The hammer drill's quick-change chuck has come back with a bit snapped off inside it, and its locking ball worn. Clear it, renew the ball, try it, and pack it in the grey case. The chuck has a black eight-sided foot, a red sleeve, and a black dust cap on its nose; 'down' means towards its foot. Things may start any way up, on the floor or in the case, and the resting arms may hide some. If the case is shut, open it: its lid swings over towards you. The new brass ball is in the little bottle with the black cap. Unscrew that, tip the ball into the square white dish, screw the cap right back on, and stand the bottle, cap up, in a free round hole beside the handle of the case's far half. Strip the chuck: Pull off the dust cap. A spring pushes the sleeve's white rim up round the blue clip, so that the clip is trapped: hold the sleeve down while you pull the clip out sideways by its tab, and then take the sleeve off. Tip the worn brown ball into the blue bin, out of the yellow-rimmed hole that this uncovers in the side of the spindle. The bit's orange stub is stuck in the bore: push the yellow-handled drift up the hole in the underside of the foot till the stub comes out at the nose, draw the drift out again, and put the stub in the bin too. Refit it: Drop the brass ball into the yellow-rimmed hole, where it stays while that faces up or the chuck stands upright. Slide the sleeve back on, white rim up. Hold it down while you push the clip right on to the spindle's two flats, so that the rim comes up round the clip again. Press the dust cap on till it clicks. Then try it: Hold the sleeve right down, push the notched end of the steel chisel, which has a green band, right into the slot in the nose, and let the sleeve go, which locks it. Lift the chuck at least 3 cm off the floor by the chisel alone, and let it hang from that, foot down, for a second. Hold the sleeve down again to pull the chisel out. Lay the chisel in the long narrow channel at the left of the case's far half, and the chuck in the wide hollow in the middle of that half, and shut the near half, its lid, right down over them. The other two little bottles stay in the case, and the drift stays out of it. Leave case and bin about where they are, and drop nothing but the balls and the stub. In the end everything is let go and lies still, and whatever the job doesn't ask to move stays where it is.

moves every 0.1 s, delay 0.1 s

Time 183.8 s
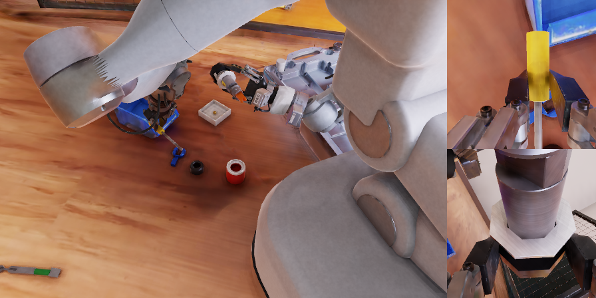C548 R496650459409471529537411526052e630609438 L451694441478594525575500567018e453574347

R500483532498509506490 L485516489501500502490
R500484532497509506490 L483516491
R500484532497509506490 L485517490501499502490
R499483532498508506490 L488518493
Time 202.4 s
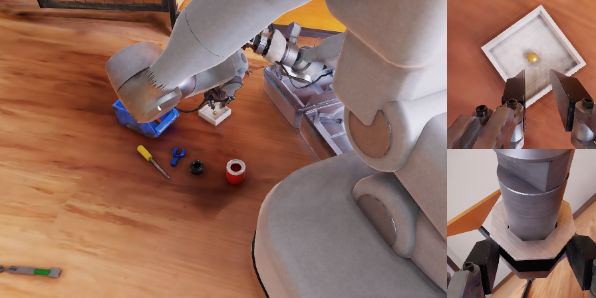C548 R492636488406466508482568571052e622608441 L495704477489589544597501523022e469594370

L498501498
L498501499
L498501499
L499500499
hold
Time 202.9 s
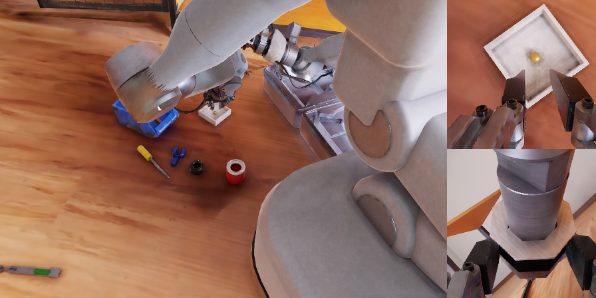C548 R492636488406466508482568571052e622608441 L495704476489589544597501523022e469594370

hold
L498507503
L498513506
L498515507
L498512506
L497509505
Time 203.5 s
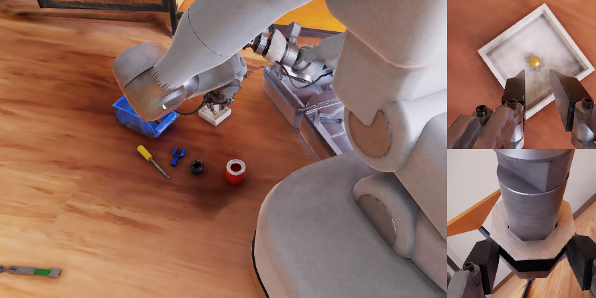C548 R492636488406466508482568571052e622608441 L494709479489589544597501523022e471595373

L497508505
L498507504
L499507504
L499507504
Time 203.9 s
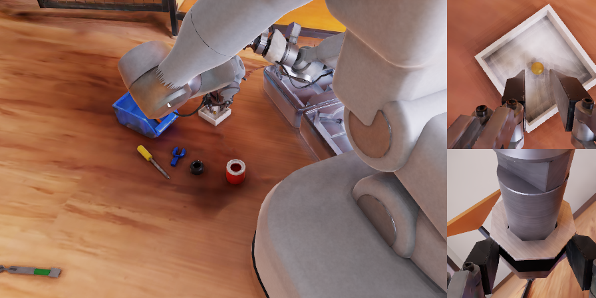C548 R492636488406466508482568571052e622608441 L494711480489589544597501523022e473596375

L499506503
L499503501
Le498498504
Le498498504
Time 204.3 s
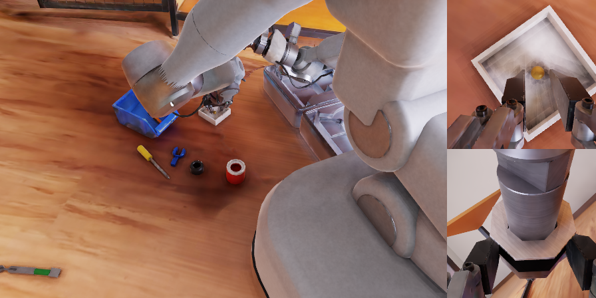C548 R492636488406466508482568571052e622608441 L494713482489589544597500524022e474597376

L499501498
L498501498
L498502498
L498502498
L498501498
L498501498
L498502498
L498502498
L498501498
L498501498
L498502498499500500494
L498502498499500500494
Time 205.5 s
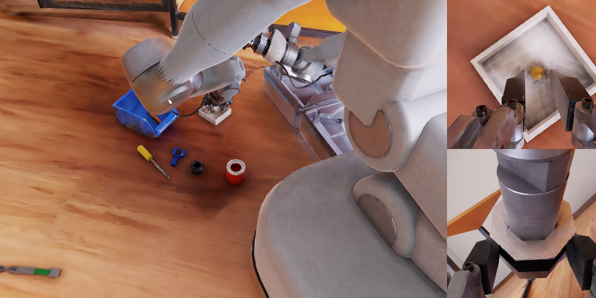C548 R492636488406466508482568571052e622608441 L494713482489589544597501523021e473596377

L499501498500500500489
L500501498500500500490
L500501498500500500492
L500501498500500500494
